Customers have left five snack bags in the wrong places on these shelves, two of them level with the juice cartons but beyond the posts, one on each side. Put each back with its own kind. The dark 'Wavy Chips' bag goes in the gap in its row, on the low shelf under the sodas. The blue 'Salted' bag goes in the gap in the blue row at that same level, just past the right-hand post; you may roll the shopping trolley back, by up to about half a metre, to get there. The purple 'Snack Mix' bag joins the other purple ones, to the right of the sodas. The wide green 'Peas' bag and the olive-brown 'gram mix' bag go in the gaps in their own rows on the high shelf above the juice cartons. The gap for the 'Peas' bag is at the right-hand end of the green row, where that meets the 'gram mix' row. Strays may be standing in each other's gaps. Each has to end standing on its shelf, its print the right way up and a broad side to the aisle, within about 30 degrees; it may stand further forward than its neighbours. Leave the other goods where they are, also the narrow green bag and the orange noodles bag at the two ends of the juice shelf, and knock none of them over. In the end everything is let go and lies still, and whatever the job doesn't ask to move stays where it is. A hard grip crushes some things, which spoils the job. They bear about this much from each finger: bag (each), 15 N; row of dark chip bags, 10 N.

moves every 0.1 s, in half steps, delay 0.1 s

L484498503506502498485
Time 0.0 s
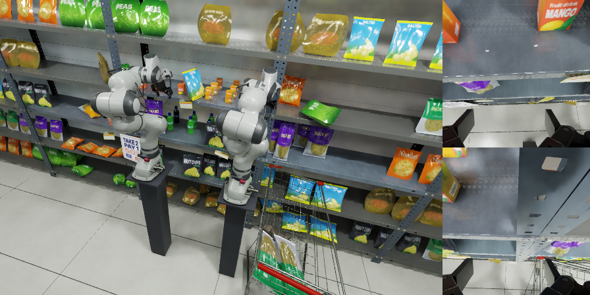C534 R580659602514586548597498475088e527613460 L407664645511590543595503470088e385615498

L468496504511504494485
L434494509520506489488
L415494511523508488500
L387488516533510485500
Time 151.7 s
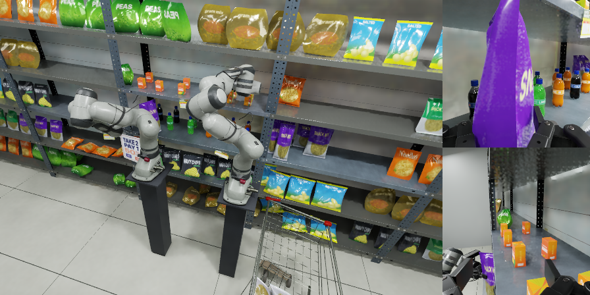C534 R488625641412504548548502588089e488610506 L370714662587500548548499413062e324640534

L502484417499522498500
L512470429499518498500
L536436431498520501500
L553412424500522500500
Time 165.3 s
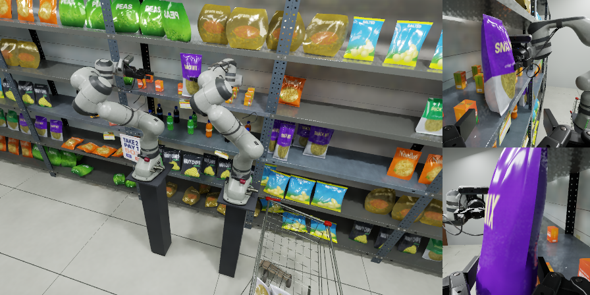C534 R454624646405506530530502595072e493605510 L393623638599513501501500400085e348615519

R521504396
R545512420
R560518438e515506455
R591530449e520490483
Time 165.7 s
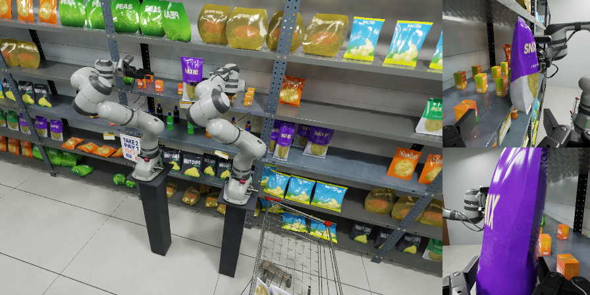C534 R460626627405506531531502595072e491611492 L393623638599513501501500400085e348615519

R615540446499498503500
R633548442
R633550444499500503500
R634550448499502503500
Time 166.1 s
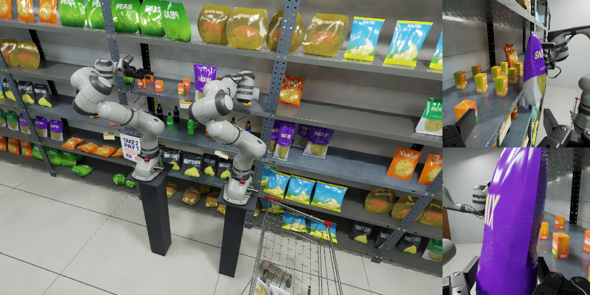C534 R483634617405505531532503595072e495608492 L393623638599513501501500400085e348615519

R634552446e542454545
R634554448501502502500e562440555
R636552451499504504500
R634554452
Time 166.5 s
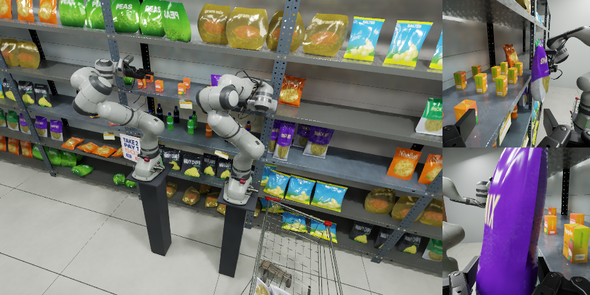C534 R511646606406504535535504594072e503600503 L393623638599513501501500400085e348615519

R631556451501502502500
R635556456501504504500
R635556456501506504500
R634560458503506501500
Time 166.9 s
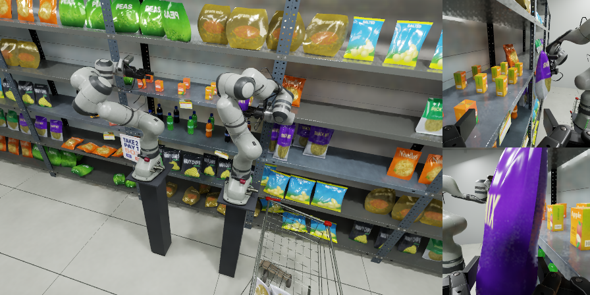C534 R539658597408502539539506592072e525590516 L393623638599513501501500400085e348615519

R634560460503504501500e654488527
R633562463501504504500e657502522
R635564462501506502500
R634562465503506501500
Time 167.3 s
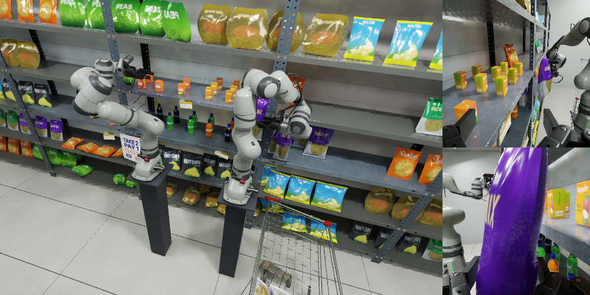C534 R567671589410500544544506590072e555588523 L393623638599513501501500400085e348615519

R634560465503506501500
R634562467503506501500
R635564469503506501500
R636560470502506499500
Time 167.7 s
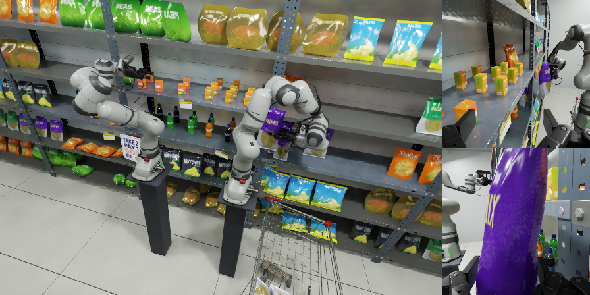C534 R594685582413500550550505586072e581597525 L393623638599513501501500400085e348615519

R636562470502506499500
R636562472502506499500
R636562472502506499500
R635562477502506499500
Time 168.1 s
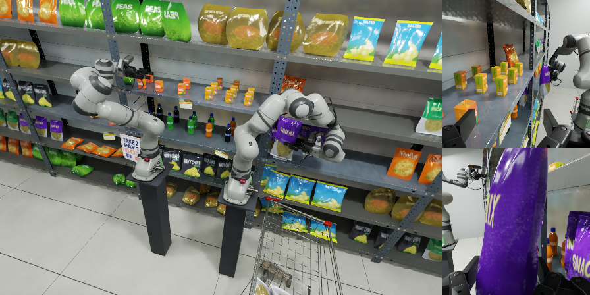C534 R622699576417501555555504583072e602613524 L393623638599513501501500400085e348615519

R636562479501506497500e581614465
R625554482501504497500e569612461
R614546482501504497500
R583534496
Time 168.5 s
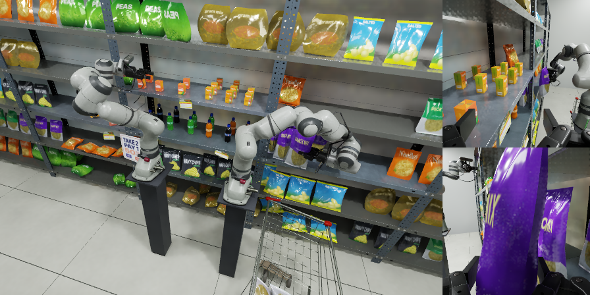C534 R649712571420504560560503580072e617634519 L393623638599513501501500400085e348615519

R563526513502500499500
R543516541502496499500
R536508553502494499500
R525506582502490499500
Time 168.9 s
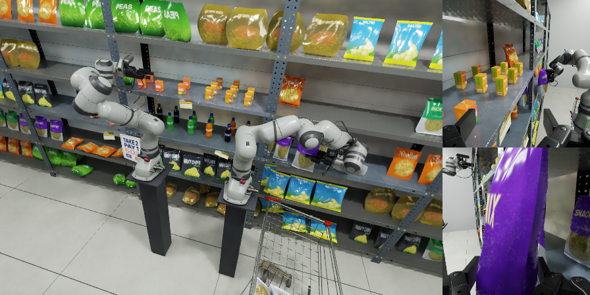C534 R661718575420504559559502580072e623650519 L393623638599513501501500400085e348615519

R521508596500490500500
R517512583
R514514563
R511510532
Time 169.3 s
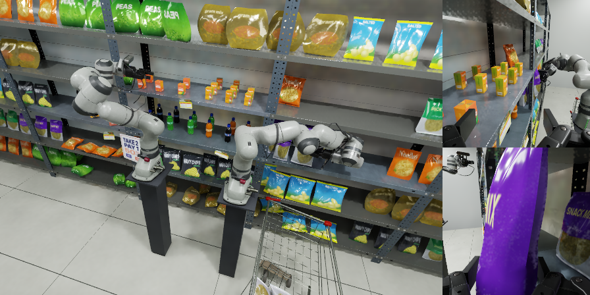C534 R664720593416506554555503584072e625663527 L393623638599513501501500400085e348615519

R509504520
R505504515
R502506514
R502508512
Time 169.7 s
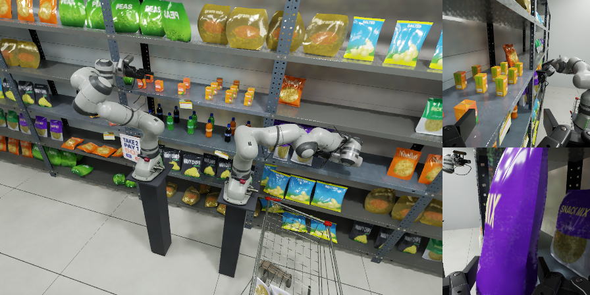C534 R666722597417505555555503583072e625670529 L393623638599513501501500400085e348615519

R502506512
R502502508
R501500504
hold
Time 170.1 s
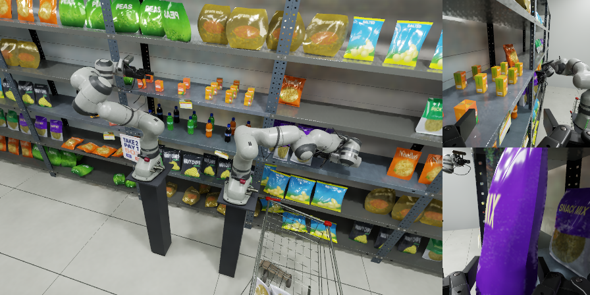C534 R666723599417505555555503583072e624673530 L393623638599513501501500400085e348615519

hold
hold
hold
hold
hold
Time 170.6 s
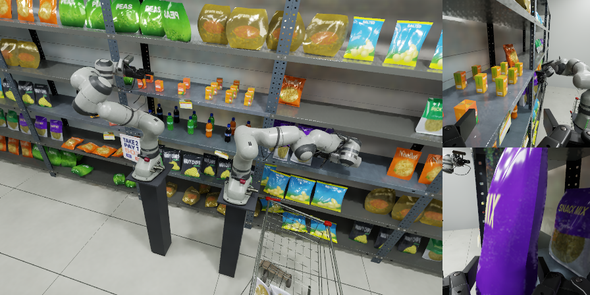C534 R666723599417505555555502583072e624674530 L393623638599513501501500400085e348615519

hold
hold
R500500500502500499516
R500500500502500499516
R500500500500500500514
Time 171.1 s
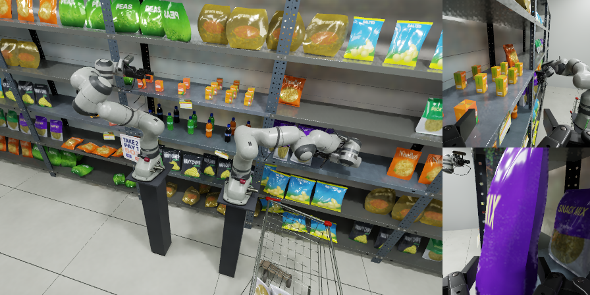C534 R666723599417504555555502583079e624674530 L393623638599513501501500400085e348615519

hold
hold
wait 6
R512494492500506500500
R524488484500510500500
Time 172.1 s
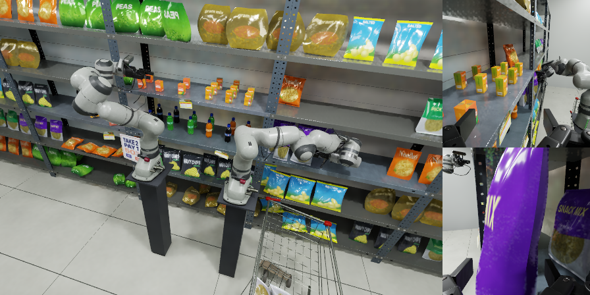C534 R666723599417505555556502583089e624673529 L393623638599513501501500400085e348615519

R543472469501520502500
R551464464501524502500
R538472475501520502500
R533476472500516500500
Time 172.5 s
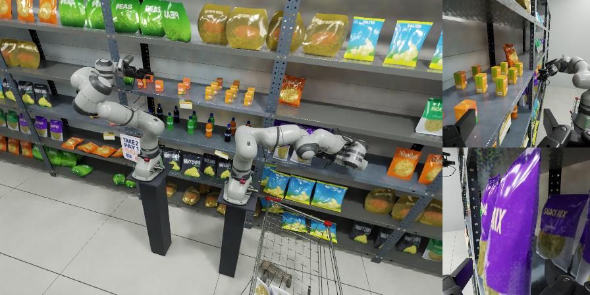C534 R675719593425504566566502575089e625668524 L393623638599513501501500400085e348615519

R538482469500518500500
R533482466500516500500
R512482454501512502500
R496488457501512502500
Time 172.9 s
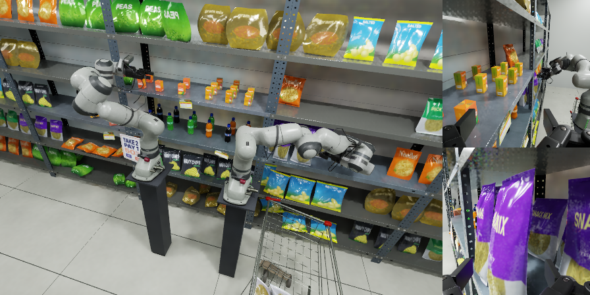C534 R682715586433505574574502567089e625661518 L393623638599513501501500400085e348615519

R488484443500514500500
R481478428503514501500
R476486447500510500500
R476496464500510500500
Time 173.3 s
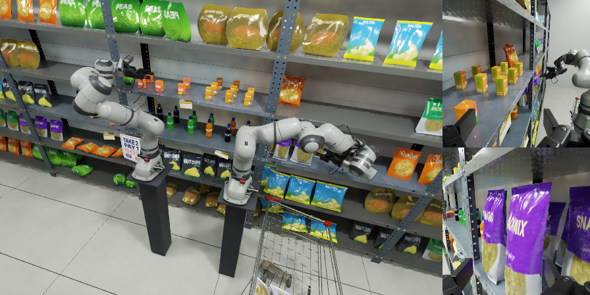C534 R679712574440504580580502560089e623649512 L393623638599513501501500400085e348615519

R474496473500508500500
R475492468500508500500
R484494478
R487496485500504500500
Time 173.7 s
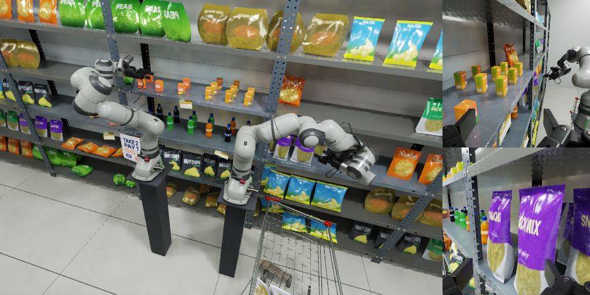C534 R675712567444504583583502556089e620640509 L393623638599513501501500400085e348615519

R488498489
R489498485500504500500
R492494488
R491496490
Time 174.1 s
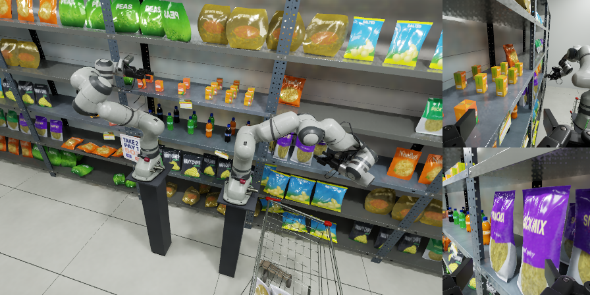C534 R673711565446504584584502554089e618637508 L393623638599513501501500400085e348615519

R491498490500502500500
R490498489
R492496490500504500500
R494496496
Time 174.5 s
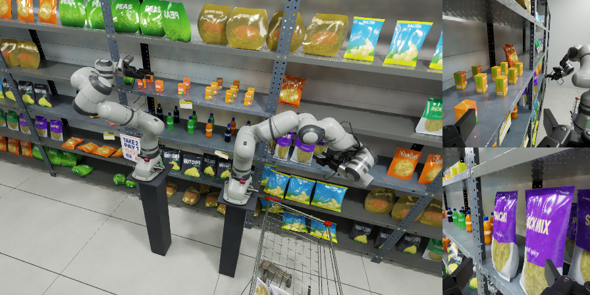C534 R671711563447504585585502553089e617635507 L393623638599513501501500400085e348615519

hold
hold
hold
hold
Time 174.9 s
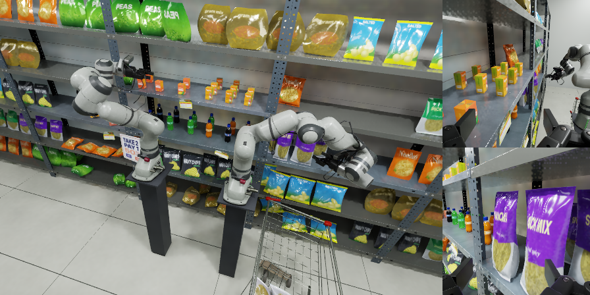C534 R671711562447504585585502553089e617634507 L393623638599513501501500400085e348615519

hold
hold
hold
hold
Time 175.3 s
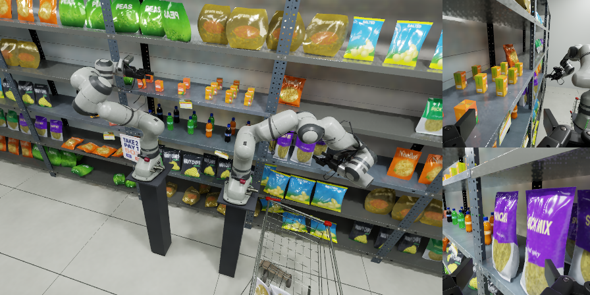C534 R671711562447504585585502553089e617633507 L393623638599513501501500400085e348615519

hold
hold
hold
hold
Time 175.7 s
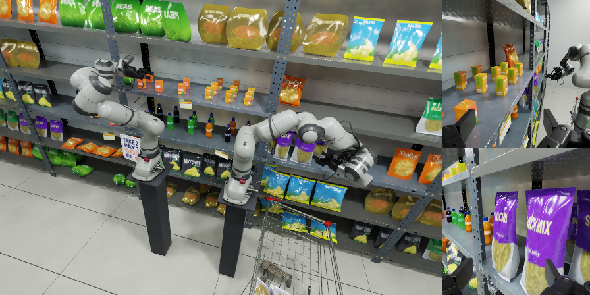C534 R671711562447504585585502553089e617633507 L393623638599513501501500400085e348615519

hold
hold
